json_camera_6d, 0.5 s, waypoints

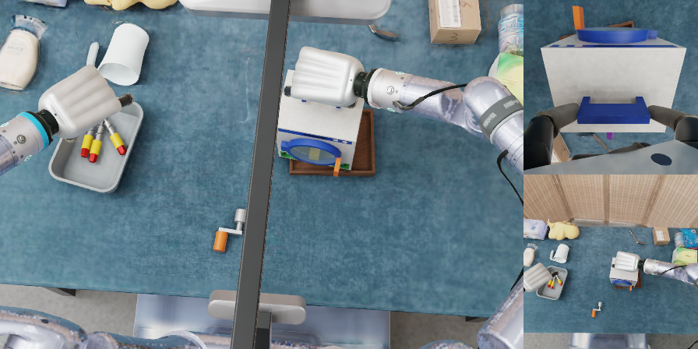R 103 -130 1091, 11 15 98, -97 -19 14, 68, tips 1 90 126, -10 148 141, -17 88 82, -34 80 76, -54 84 76. L -267 -90 1050, -9 17 98, 79 -59 17, 86, tips -7 79 140, 4 155 147, 12 80 78, 30 77 73, 48 81 67. Camera 1221, 0 -30 -95
{"right": {"position": [0.103, -0.130, 1.091], "rotation": [-0.207, 0.970, -0.129, -0.972, -0.189, 0.138], "gripper": 0.068, "thumb": [0.001, 0.090, 0.126], "index": [-0.010, 0.148, 0.141], "middle": [-0.017, 0.088, 0.082], "ring": [-0.034, 0.080, 0.076], "little": [-0.054, 0.084, 0.076]}, "left": {"position": [-0.267, -0.090, 1.050], "rotation": [-0.608, -0.790, 0.081, 0.789, -0.590, 0.171], "gripper": 0.086, "thumb": [-0.007, 0.079, 0.140], "index": [0.004, 0.155, 0.147], "middle": [0.012, 0.080, 0.078], "ring": [0.030, 0.077, 0.073], "little": [0.048, 0.081, 0.067]}}

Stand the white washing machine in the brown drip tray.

{"right": {"position": [0.120, -0.128, 1.091], "rotation": [-0.064, 0.987, -0.150, -0.995, -0.052, 0.083], "gripper": 0.023, "thumb": [0.001, 0.090, 0.126], "index": [-0.010, 0.147, 0.141], "middle": [-0.017, 0.088, 0.082], "ring": [-0.034, 0.080, 0.076], "little": [-0.054, 0.084, 0.076]}, "left": {"position": [-0.267, -0.090, 1.050], "rotation": [-0.607, -0.791, 0.081, 0.790, -0.589, 0.171], "gripper": 0.091, "thumb": [-0.007, 0.080, 0.140], "index": [0.005, 0.154, 0.147], "middle": [0.012, 0.080, 0.078], "ring": [0.030, 0.077, 0.073], "little": [0.048, 0.081, 0.067]}}
